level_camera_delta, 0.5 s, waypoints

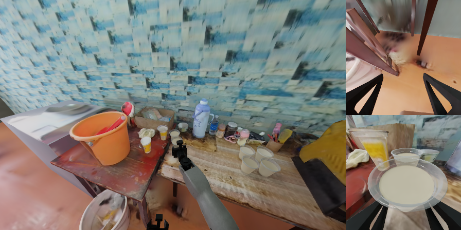R 35 614 576, -22 22 95, 97 0 23, 67. L -102 958 228, -10 61 79, 99 14 2, 90. Base. Camera 657, 0 48 88, 100 0 0

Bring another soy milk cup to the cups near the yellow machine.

R504495494496500499497 L500500500 B500500500
